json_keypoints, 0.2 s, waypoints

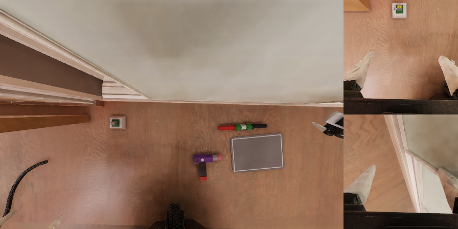R 338 -642 183, 45 -13 -88, 84 -28 47, 100. L 114 320 384, 42 -7 -91, -8 -100 4, 101. Camera 357 7 605, -3 0 -100, -1 -100 0
{"right": {"points": [284.4, -625.5, 289.2, 288.1, -624.8, 155.1, 388.6, -658.2, 211.4]}, "left": {"points": [64.0, 329.3, 492.5, 109.0, 260.3, 386.5, 118.8, 380.3, 381.1]}}

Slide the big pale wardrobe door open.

{"right": {"points": [289.8, -654.4, 291.6, 296.9, -656.3, 157.5, 396.9, -687.0, 217.4]}}
